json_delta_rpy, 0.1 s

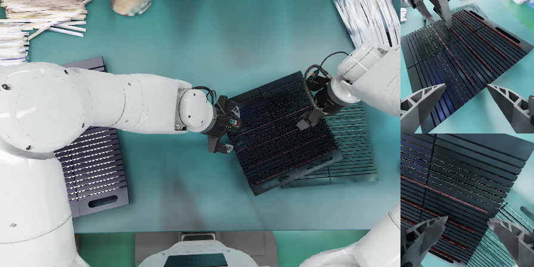R 367 -332 60, -11 12 -99, 65 -74 -16, 79. L 332 -107 60, -4 -55 -83, -97 24 -11, 79. Camera 162 -6 859, 20 -1 -98, -2 -100 0

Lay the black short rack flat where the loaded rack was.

{"right": {"position": {"x": -0.6, "y": 6.0, "z": -0.3}, "rotation": {"roll": 0.1, "pitch": 0.2, "yaw": -0.6}}, "left": {"position": {"x": 1.3, "y": 5.7, "z": -0.1}, "rotation": {"roll": 0.0, "pitch": -0.3, "yaw": -0.8}}}
